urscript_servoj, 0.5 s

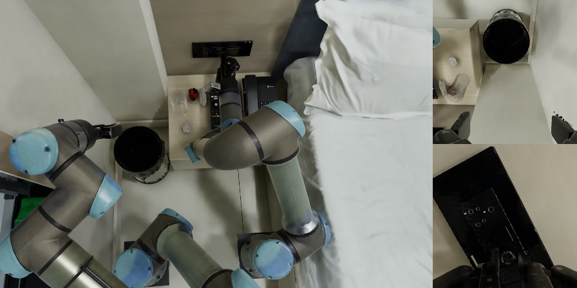R joints -62 -136 -114 67 62 120, 726 -120 190, 100 0 -3, 3 -47 88, 24. L joints -45 -54 -111 -87 69 43, 375 265 414, 46 -2 -89, 1 100 -2, 88. Camera 80 -6 1194, 29 -5 -96, -6 -100 4
servoj([-1.0890, -2.3691, -1.9882, 1.1656, 1.0908, 2.0938]) # right
rq_move(186) # right
servoj([-0.7773, -0.9405, -1.9315, -1.5126, 1.2099, 0.7500]) # left
rq_move(0) # left

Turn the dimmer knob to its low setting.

servoj([-1.0954, -2.3776, -1.9685, 1.1534, 1.0970, 2.0931]) # right
